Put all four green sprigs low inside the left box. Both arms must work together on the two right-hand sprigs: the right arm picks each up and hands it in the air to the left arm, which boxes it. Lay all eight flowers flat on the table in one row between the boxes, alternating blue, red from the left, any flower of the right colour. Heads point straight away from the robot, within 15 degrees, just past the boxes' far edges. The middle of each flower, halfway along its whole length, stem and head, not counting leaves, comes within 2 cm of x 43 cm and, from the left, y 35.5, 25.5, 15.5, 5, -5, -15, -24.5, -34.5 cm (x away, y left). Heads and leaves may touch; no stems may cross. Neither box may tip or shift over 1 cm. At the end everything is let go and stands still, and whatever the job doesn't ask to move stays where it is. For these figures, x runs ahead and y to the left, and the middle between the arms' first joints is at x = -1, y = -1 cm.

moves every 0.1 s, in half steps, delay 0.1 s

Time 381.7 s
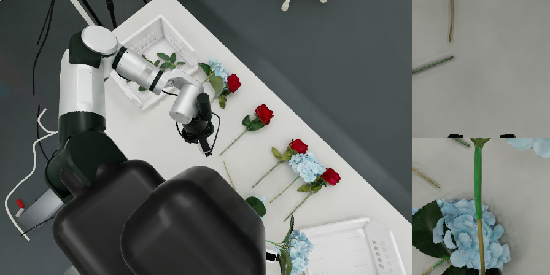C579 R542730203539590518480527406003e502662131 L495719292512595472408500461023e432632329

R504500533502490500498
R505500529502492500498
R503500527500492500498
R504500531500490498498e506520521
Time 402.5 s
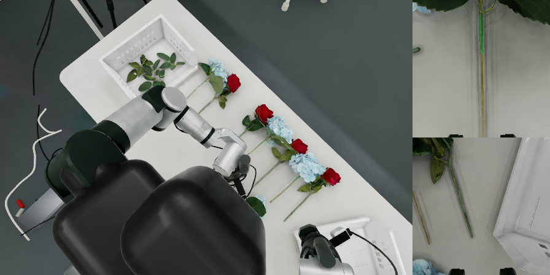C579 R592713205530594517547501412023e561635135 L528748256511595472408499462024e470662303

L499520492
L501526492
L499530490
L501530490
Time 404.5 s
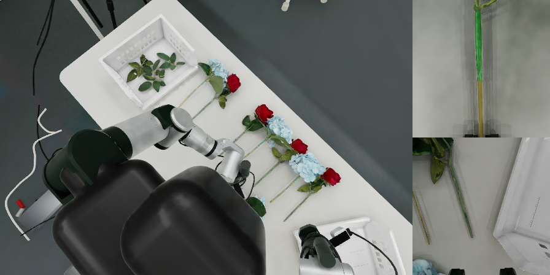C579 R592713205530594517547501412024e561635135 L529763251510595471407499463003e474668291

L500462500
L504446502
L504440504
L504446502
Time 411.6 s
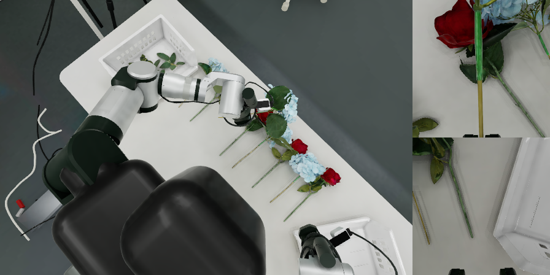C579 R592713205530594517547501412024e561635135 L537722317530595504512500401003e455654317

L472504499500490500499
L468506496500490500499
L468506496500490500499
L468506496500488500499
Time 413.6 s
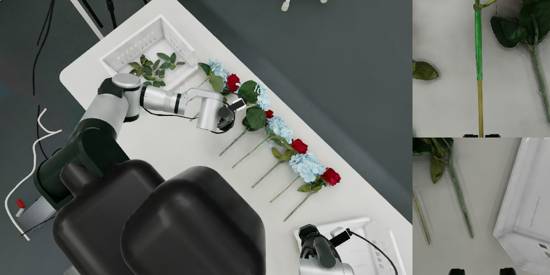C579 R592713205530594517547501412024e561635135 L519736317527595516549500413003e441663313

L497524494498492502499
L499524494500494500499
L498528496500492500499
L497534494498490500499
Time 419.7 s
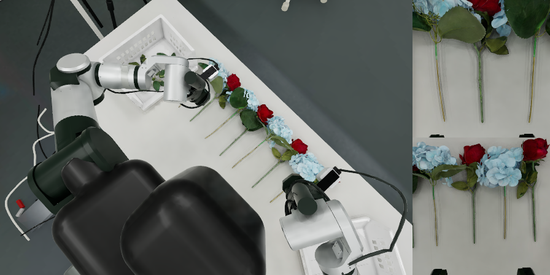C579 R570677248525593527566504425049e579640176 L493707335525594521566499425050e415647319

R495494507 L483480510e484492498
R495492509e509468507 L484478512
R495492509500498500500e511458505 L482476512
R499490510 L482476512
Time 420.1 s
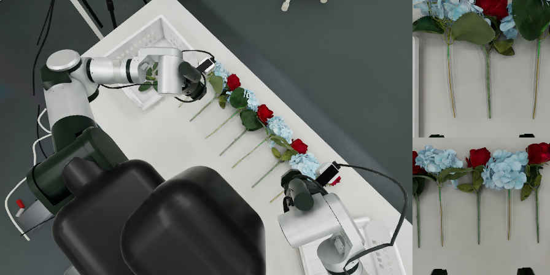C579 R568675250525593528567504426049e581635179 L491702338525594521566499425050e412643320

R497492510 L482476512
R495492509500498500500 L482478512500498500500
R497496506e508462503 L484476512
Re508454497 L485476510
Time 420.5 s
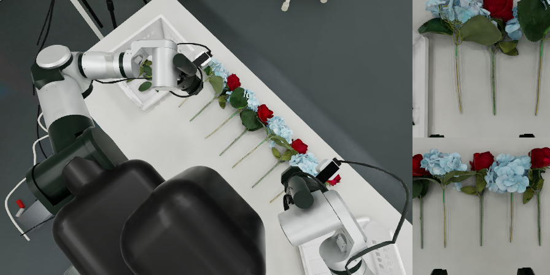C579 R568673252525592529568505427049e582631180 L488697340525594521567499426050e409639320

R504498498 L484476512
L484478512
L484476512
Re502476500 L485476510
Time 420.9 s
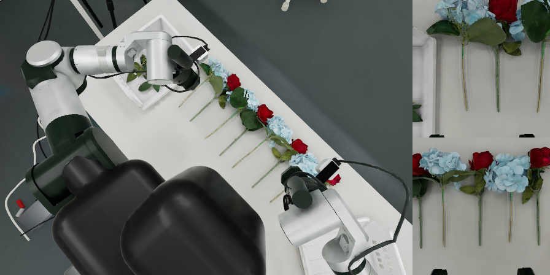C579 R568673252525592528568504426049e583626180 L485692343525594521567499426050e406634321

Re502472498 L485476510
L484478512
L484476512502498500500
L484476512
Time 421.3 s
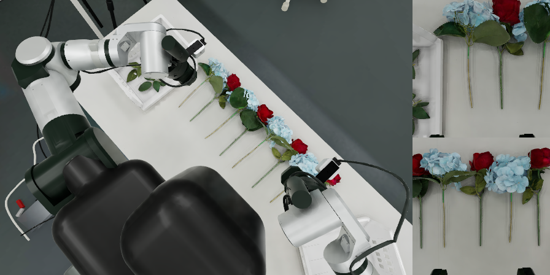C579 R568673252526592529568504427049e583623180 L483687345525594522567499426050e404630321

L485478510e490490497
Re502478498 L487480511e491494495
Re502476498 L487482509
L487484509
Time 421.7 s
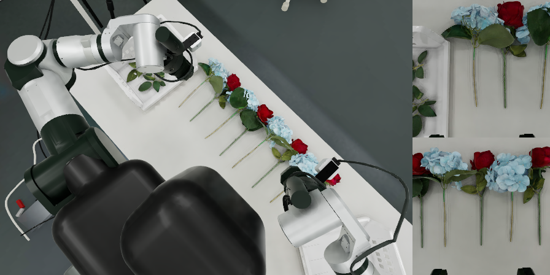C579 R568673252525592529568504427049e583622179 L480682347526594522567499426050e402628320

L487486511
L489488509
L489488507
L489488505
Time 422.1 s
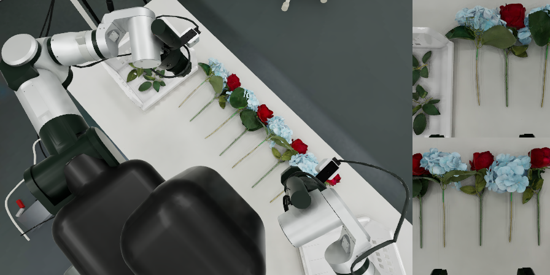C579 R568673252525592528568504427049e583621179 L479679348526594522567499426050e402626320

L489492505
Re500486500 L491494505
Re500484500 L491494505
L491492505
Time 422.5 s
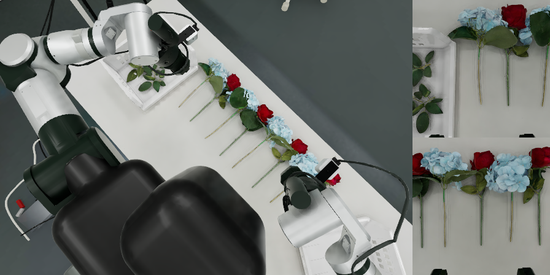C579 R568673252525592529568504427049e583619179 L478678349526594522567499426050e401625319

L491494505
L494494503
L494494503
L494496503
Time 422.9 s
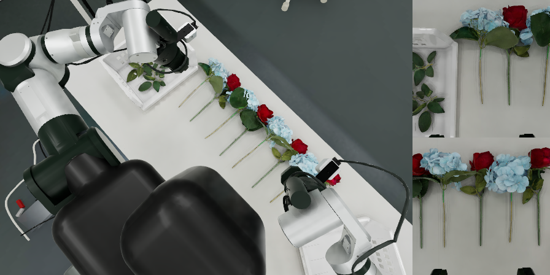C579 R568673252525592529568504427049e583619179 L477676350526594522568499426050e400624319

L494496503
L494496503
L494496503
L492496503
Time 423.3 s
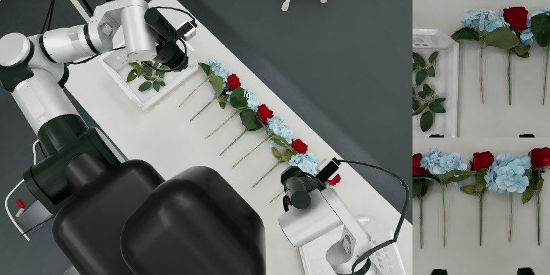C579 R568673252525592529568504427049e583618179 L477675350526594522568499426050e400624319

L492496503
L494496503
L494496501
L494496501
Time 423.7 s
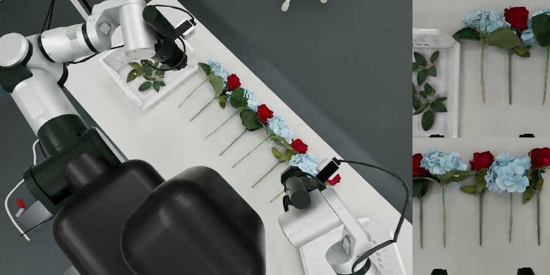C579 R568673252525592529568504427049e583618179 L476674351526594522568499426050e400623319

Re500488500 L494498501
Re500488500 L496498502
L496500502
L496500502
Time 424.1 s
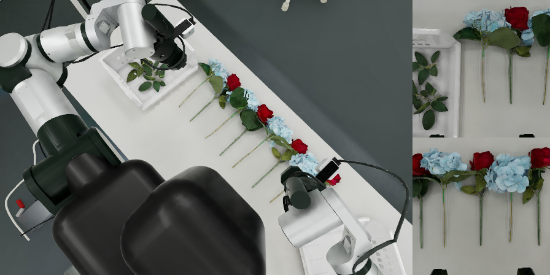C579 R568673252525592529568504427049e583617179 L476673351526594522568499426050e400623319

hold
hold
hold
hold
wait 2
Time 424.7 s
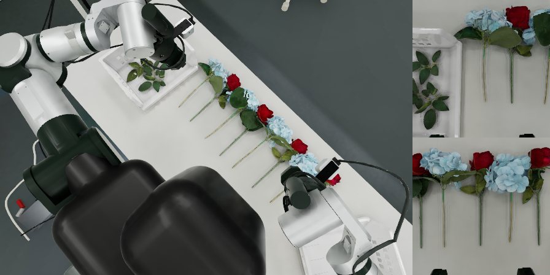C579 R568673252525592528568504427049e583617179 L475673351525594522568500426050e400623319

hold
hold
hold
hold
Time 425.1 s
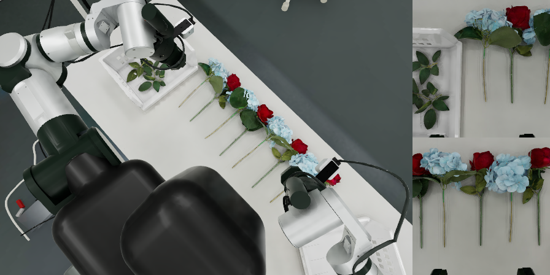C579 R568673252525592529568504427049e583617179 L475673351525594522568500426050e400623319

hold
hold
hold
hold
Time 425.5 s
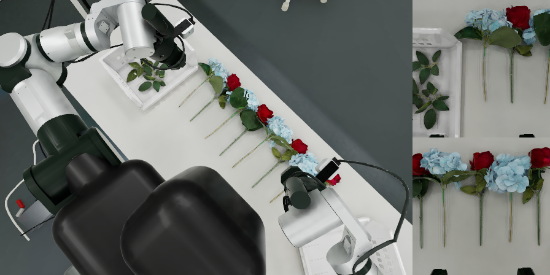C579 R568673252525592529568504427049e583617179 L475673351525594522568500426050e400623319

hold
hold
hold
hold
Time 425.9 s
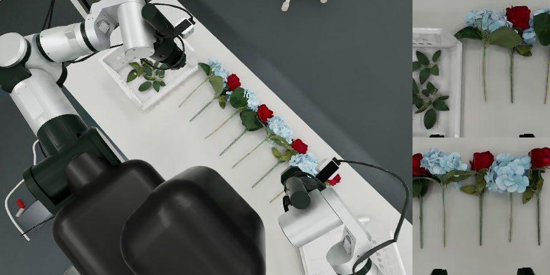C579 R568673252525592529568504427049e583617179 L475673351525594522568500426050e400623319

done
